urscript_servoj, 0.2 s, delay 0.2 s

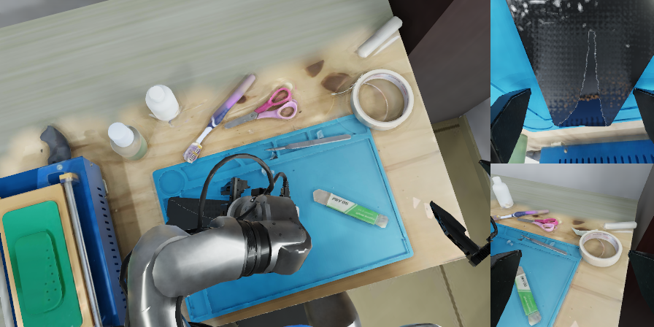R joints 18 -40 -91 -40 58 71 60, 165 -277 172, 89 36 -28, 37 -93 -1, 82. L joints -125 11 -103 -9 -59 81 -42, 225 26 15, 15 38 -91, -93 36 -1, 81. Camera 165 8 760, 18 -5 -98, -29 -96 0
servoj([0.3116, -0.7056, -1.5911, -0.7053, 1.0193, 1.2412, 1.0547]) # right
rq_move(0) # right
servoj([-2.1795, 0.1862, -1.8043, -0.1502, -1.0259, 1.4168, -0.7339]) # left
rq_move(3) # left

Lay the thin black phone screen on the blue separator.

servoj([-2.2034, 0.1708, -1.8438, -0.1292, -1.1045, 1.3727, -0.6894]) # left
rq_move(130) # left
